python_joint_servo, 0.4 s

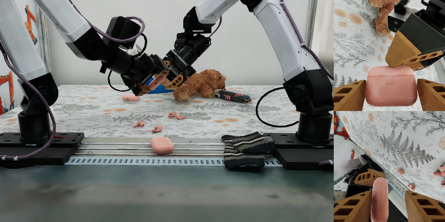R joints 33 126 98 -65 -53 23, 273 32 109, -46 66 -60, -6 -69 -72, 39. L joints -55 73 19 27 -18 -56, 238 52 114, 73 -52 -43, -11 -72 68, 60. Camera -617 -5 263, 96 3 -27, 3 -100 0
right.servo_j([0.580, 2.198, 1.711, -1.128, -0.927, 0.396])
right.gripper.move(0.039)
left.servo_j([-0.967, 1.267, 0.330, 0.476, -0.309, -0.979])
left.gripper.move(0.060)

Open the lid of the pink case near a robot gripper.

right.servo_j([0.606, 2.130, 1.647, -1.026, -0.915, 0.476])
left.servo_j([-0.967, 1.267, 0.330, 0.474, -0.308, -0.979])
left.gripper.move(0.050)
